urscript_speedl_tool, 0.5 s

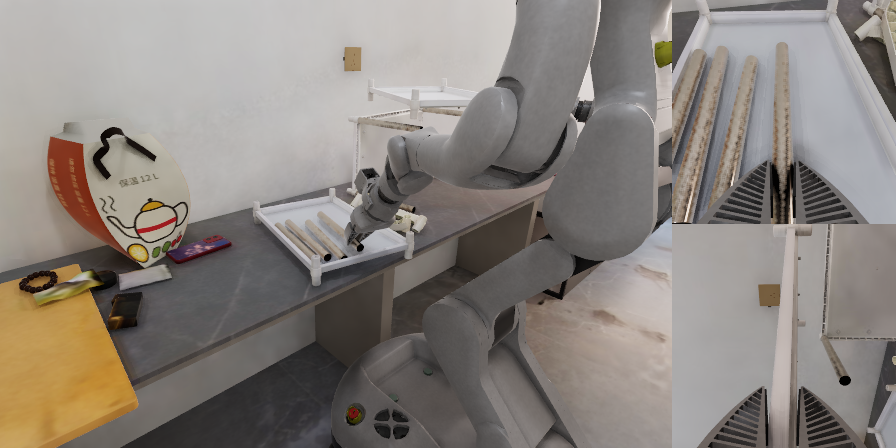R 443 114 1222, -85 -9 51, -7 100 4, 30. L 45 446 949, -28 74 61, 90 0 43, 21. Camera 503, 0 39 92, 100 0 0

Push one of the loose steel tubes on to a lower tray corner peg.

speedl(in_tool([0.000, 0.000, 0.000, 0.00, 0.00, 0.00]), a=5) # right
rq_move(255) # right
speedl(in_tool([0.137, 0.012, -0.091, -0.02, 0.16, 0.51]), a=5) # left
rq_move(227) # left
